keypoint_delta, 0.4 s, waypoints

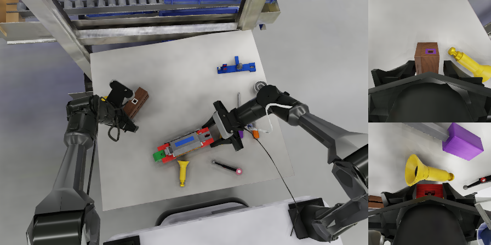R 89 729 164, -65 70 -28, 38 -1 -92, 50. L -191 725 221, 13 97 21, -84 -1 54, 47. Camera 750, 1 96 27, 100 -1 0

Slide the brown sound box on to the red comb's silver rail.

R500500500516500461484500539 L502511500508500497500498502
